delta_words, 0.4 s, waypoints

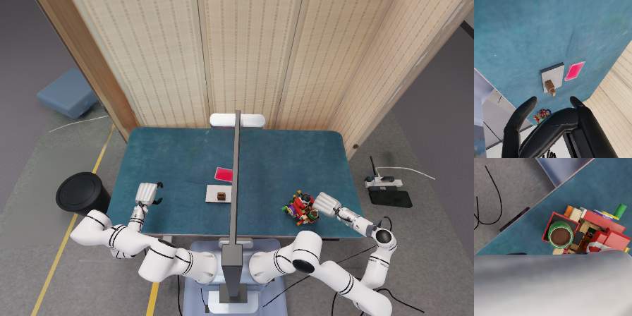R 396 1070 409, -2 100 -2, -79 0 61, 64, tips -29 84 133, -42 135 149, -35 73 84, -48 74 69, -61 80 56. L -362 1090 500, 64 70 32, 3 -44 90, 47, tips 31 86 121, 52 129 139, 44 73 82, 57 75 69, 70 80 55. Camera 1303, 1 84 54, 100 -1 0

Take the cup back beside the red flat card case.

R left 16 down 18 near 2 tipaway 1 ccw 8 tipright 1 close 3t500500500i500499500 L right 0 tipaway 0 open 3t500500500i500500500
